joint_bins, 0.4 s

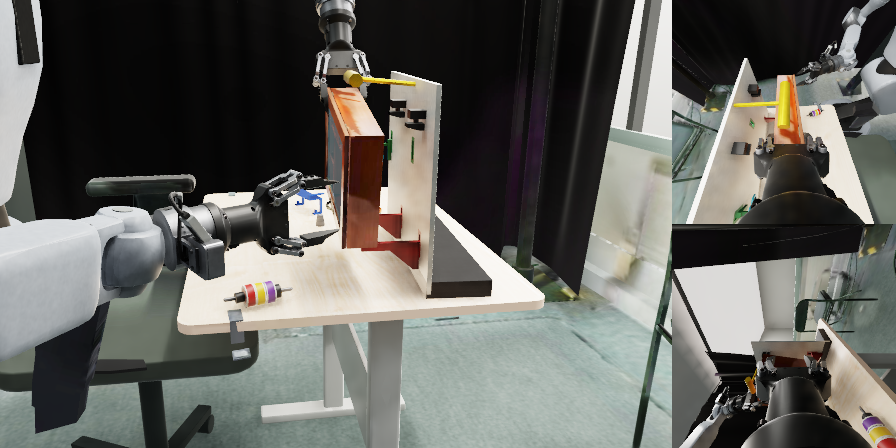R joints -50 57 -35 110 119 37 -12, 468 47 185, 90 44 0, 0 0 -100, 70. L joints 116 40 -60 -66 -64 -12 75, 530 323 286, -1 -54 -84, -100 3 0, 59. Camera 350 -734 406, 15 94 -30, 99 -15 0

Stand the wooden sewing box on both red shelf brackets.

128 128 128 128 128 128 128 199 144 144 127 154 112 123 131 52
